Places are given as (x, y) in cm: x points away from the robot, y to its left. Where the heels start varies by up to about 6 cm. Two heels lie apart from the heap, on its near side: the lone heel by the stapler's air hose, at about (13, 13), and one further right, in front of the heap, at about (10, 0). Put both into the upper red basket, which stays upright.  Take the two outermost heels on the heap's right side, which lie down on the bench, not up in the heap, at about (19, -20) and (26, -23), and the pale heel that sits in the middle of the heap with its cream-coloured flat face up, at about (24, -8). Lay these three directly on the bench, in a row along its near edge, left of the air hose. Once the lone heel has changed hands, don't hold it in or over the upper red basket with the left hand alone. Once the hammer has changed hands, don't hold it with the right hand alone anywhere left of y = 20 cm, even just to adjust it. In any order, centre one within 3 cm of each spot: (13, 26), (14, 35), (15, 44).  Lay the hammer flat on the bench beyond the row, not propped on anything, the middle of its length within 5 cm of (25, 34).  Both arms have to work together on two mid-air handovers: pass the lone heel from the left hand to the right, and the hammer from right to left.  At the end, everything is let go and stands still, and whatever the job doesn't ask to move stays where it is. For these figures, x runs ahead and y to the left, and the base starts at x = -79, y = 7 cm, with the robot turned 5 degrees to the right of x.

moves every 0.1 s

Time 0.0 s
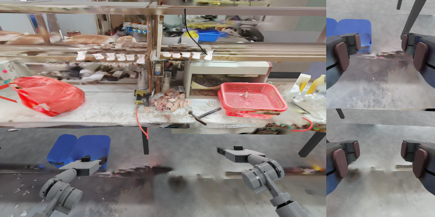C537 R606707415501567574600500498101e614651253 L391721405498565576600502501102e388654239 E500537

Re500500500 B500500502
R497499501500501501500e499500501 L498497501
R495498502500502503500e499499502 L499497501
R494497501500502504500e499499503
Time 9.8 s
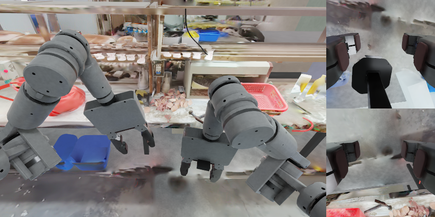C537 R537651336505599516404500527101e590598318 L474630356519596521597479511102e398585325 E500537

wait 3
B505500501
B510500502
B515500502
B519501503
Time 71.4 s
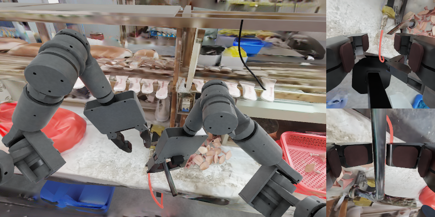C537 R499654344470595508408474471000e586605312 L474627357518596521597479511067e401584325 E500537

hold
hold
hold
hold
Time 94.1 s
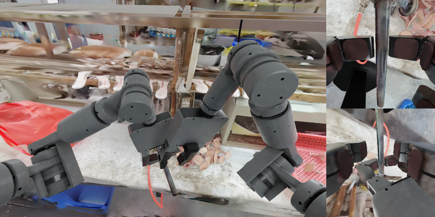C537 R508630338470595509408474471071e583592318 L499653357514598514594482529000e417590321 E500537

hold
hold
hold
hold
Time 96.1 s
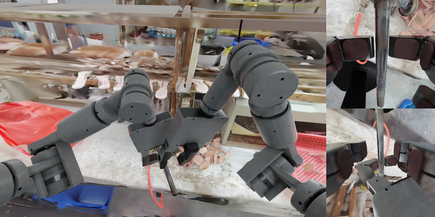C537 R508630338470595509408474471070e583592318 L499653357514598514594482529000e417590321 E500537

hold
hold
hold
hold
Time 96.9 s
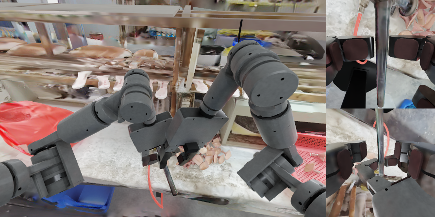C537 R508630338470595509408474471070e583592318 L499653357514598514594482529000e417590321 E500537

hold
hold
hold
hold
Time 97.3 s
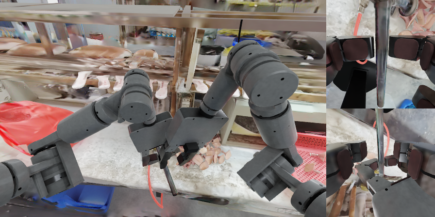C537 R508630338470595509408474471071e583592318 L499653357514598514594482529000e417590321 E500537

hold
hold
hold
hold
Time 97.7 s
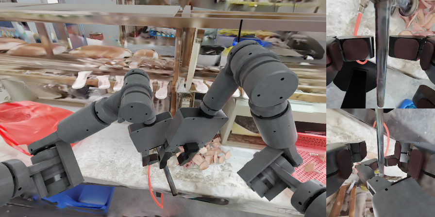C537 R508630338470595509408474471072e583592318 L499653357514598514594482529000e417590321 E500537

hold
hold
hold
hold
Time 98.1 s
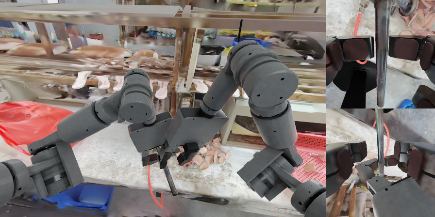C537 R508630338470595509408474471070e583592318 L499653357514598514594482529000e417590321 E500537

hold
hold
hold
hold
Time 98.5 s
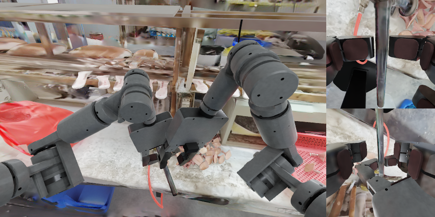C537 R508630338470595509408474471071e583592318 L499653357514598514594482529000e417590321 E500537

hold
hold
hold
hold
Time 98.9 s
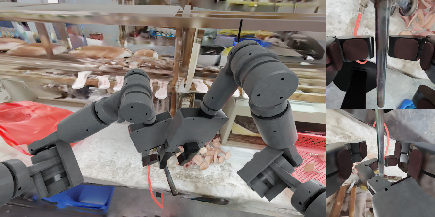C537 R508630338470595509408474471071e583592318 L499653357514598514594482529000e417590321 E500537

hold
hold
hold
hold
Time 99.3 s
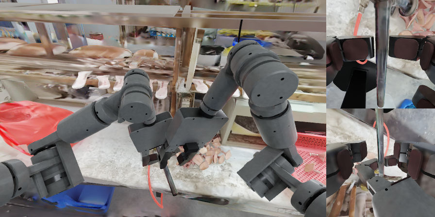C537 R508630338470595509408474471071e583592318 L499653357514598514594482529000e417590321 E500537

hold
hold
hold
hold
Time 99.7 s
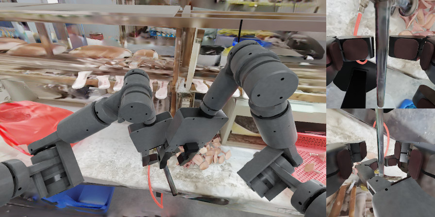C537 R508630338470595509408474471072e583592318 L499653357514598514594482529000e417590321 E500537

hold
hold
hold
hold
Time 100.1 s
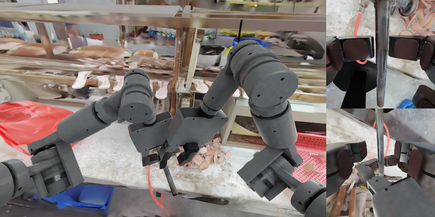C537 R508630338470595509408474471070e583592318 L499653357514598514594482529000e417590321 E500537

hold
hold
hold
hold
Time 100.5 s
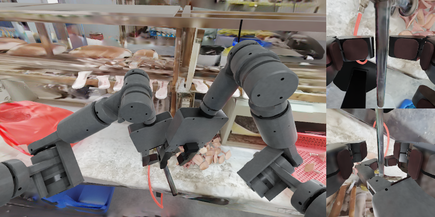C537 R508630338470595509408474471071e583592318 L499653357514598514594482529000e417590321 E500537

hold
hold
hold
hold
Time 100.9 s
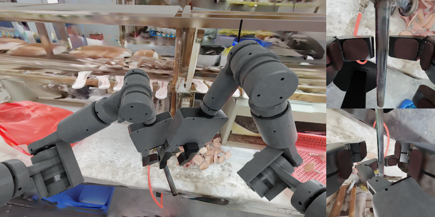C537 R508630338470595509408474471072e583592318 L499653357514598514594482529000e417590321 E500537

hold
hold
hold
hold
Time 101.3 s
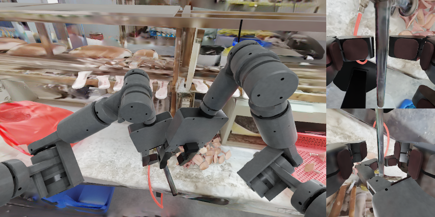C537 R508630338470595509408474471070e583592318 L499653357514598514594482529000e417590321 E500537

hold
hold
hold
hold
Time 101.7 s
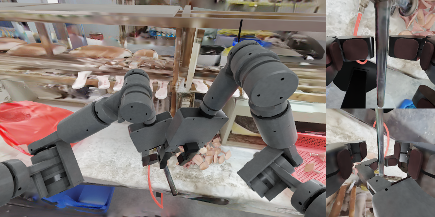C537 R508630338470595509408474471071e583592318 L499653357514598514594482529000e417590321 E500537

hold
hold
R506501501498503501500e507502501
R522505504492509504500e526509501
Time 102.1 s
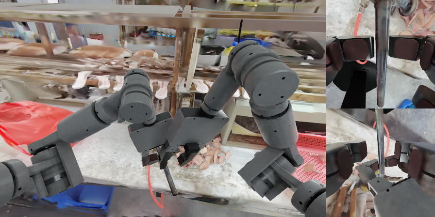C537 R509630338469595507407472475071e587594318 L499653357514598514594482529000e417590321 E500537

R542508508487516508500e549518500
R559509510483522511500e568524495
R569506509482525512500e578525487
R572502507483526512500e579522480
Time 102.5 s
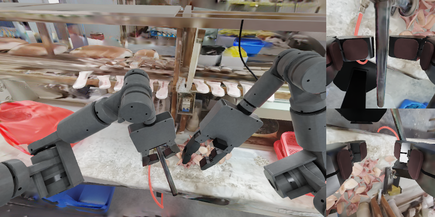C537 R534633341455589496411456514071e613602315 L499653357514598514594482529000e417590321 E500537

R568498504486524511500e572518475
R556496502490519508500e557512476
R536497501495512504500e535506483
R515499500498505502500e514502493
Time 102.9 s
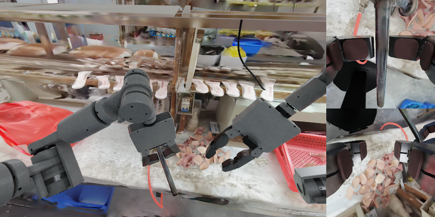C537 R553631342445584497422450539071e634607307 L499653357514598514594482529000e417590321 E500537

R503500500
hold
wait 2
L492500507500497501500e498500500
L469502524502487503500e492502501
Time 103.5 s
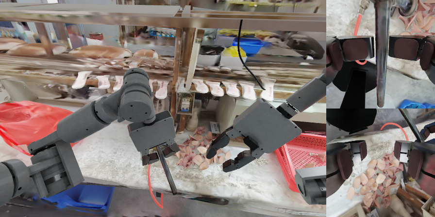C537 R553632342445583497423450539071e634607306 L497652359513598516593482533000e416590322 E500537

L440503543504474505500e483505501
L414502553505465506500e477507501
L398499553507460507500e474508501
L392496544508459508500e474507500
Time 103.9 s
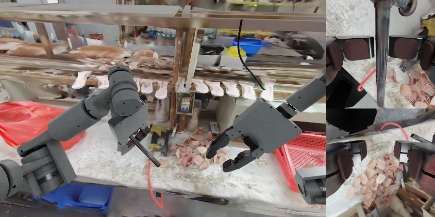C537 R553632342445583497423450539071e634607306 L459652381492596527564484575000e407592322 E500537

L399493532507462507500e477506500
L418492520506470505500e481505499
L450495510505482503500e487504499
L481499503502493501500e494502499
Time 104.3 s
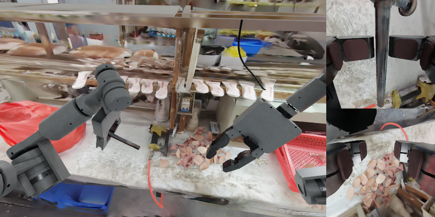C537 R553632342445583497423450539071e634607306 L430649388475593528534481592000e400594322 E500537

L496500500
hold
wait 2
L501517502e500510496
L502549505e499529487
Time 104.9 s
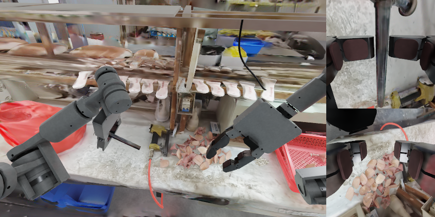C537 R553632342445583497423450539071e634607306 L431654390476593529533480592000e400597321 E500537

L501557503e498533484
L499532499e499518491
L498508499
hold
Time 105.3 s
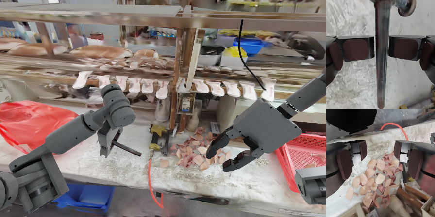C537 R553632342445583497423450539071e634607306 L430666390475593527533482592000e399604317 E500537

hold
hold
L503494496500500500540
L506488492500500500540
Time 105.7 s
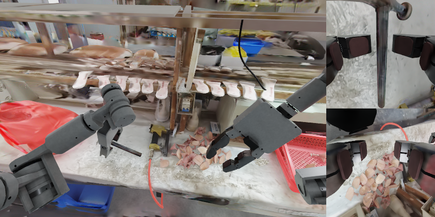C537 R553632342445583497423450539071e634607306 L431665389475593527533482593027e400604317 E500537

L505488496500500500540
L502492499500500500514
L500490500500500500506
L500488500
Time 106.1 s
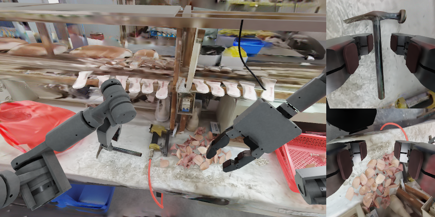C537 R553632342445583497423450539071e634607306 L431661388475593527533482593054e402602318 E500537

L504480496500500500524
L507473492500500500523
L506482496501500500507
L503494500
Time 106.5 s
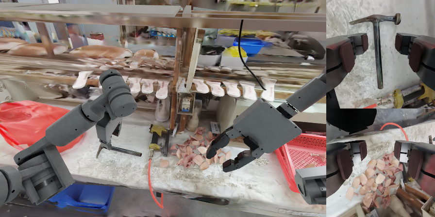C537 R553632342445583497423450539071e634607306 L433653386475593528533481592075e404598320 E500537

hold
hold
hold
hold
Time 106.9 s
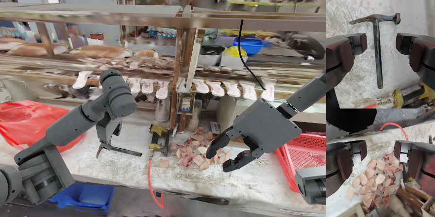C537 R553632342445583497423450539071e634607306 L433652386475593528533481592076e404598320 E500537

hold
hold
hold
hold
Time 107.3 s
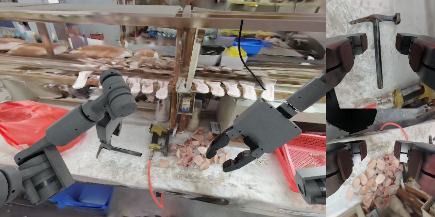C537 R553632342445583497423450539071e634607306 L433652386475593528533481592074e404598320 E500537

hold
hold
hold
hold
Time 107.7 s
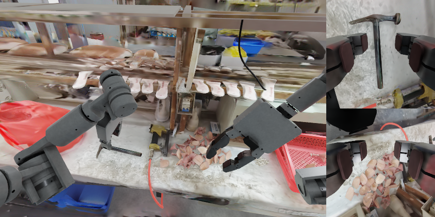C537 R553632342445583497423450539071e634607306 L433652386475593528533481592075e404598320 E500537

hold
hold
hold
hold
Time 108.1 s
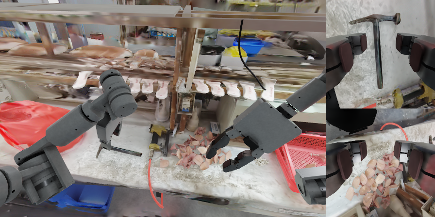C537 R553632342445583497423450539071e634607306 L433652386475593528533481592076e404598320 E500537

hold
hold
hold
hold
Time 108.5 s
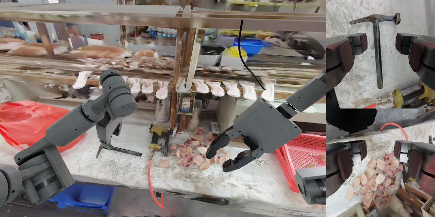C537 R553632342445583497423450539071e634607306 L433652386475593528533481592074e404598320 E500537

hold
hold
hold
hold
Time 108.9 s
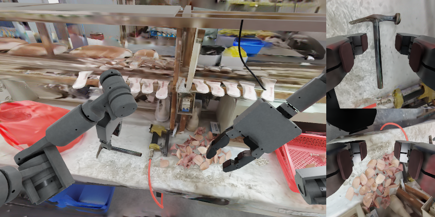C537 R553632342445583497423450539071e634607306 L433652386475593528533481592075e404598320 E500537

hold
hold
hold
hold
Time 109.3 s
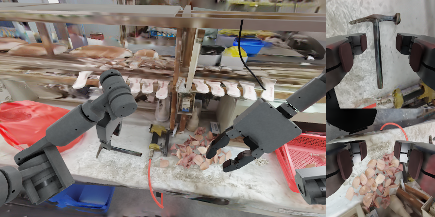C537 R553632342445583497423450539071e634607306 L433652386475593528533481592076e404598320 E500537

hold
hold
hold
hold
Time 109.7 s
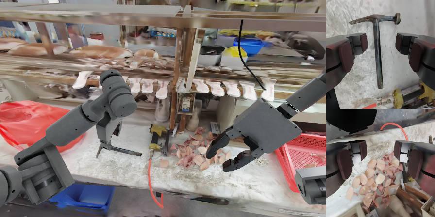C537 R553632342445583497423450539071e634607306 L433652386475593528533481592074e404598320 E500537

hold
hold
hold
hold
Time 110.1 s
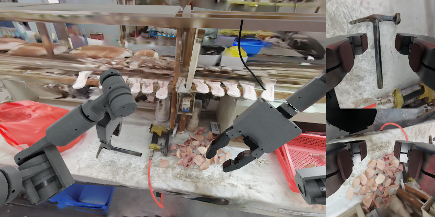C537 R553632342445583497423450539071e634607306 L433652386475593528533481592075e404598320 E500537

hold
hold
hold
hold
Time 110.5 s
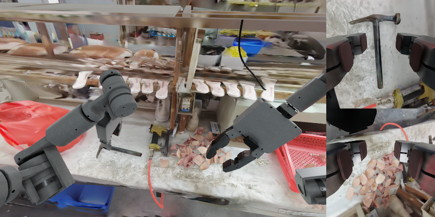C537 R553632342445583497423450539071e634607306 L433652386475593528533481592076e404598320 E500537

hold
hold
hold
hold
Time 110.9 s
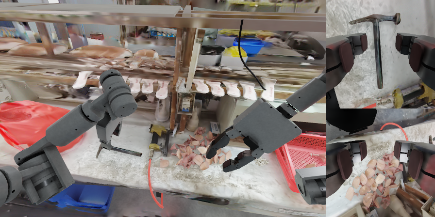C537 R553632342445583497423450539071e634607306 L433652386475593528533481592074e404598320 E500537

hold
hold
hold
hold
